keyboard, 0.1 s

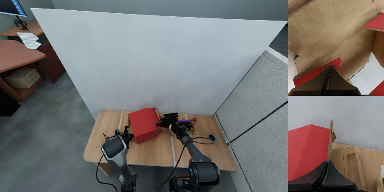R 155 759 485, -36 54 76, 93 20 31, 2. L -60 883 412, 60 62 51, -7 -59 81, 0. Camera 924, 2 72 69, 100 -3 0

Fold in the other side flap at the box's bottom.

R> x2 L> r1 w1
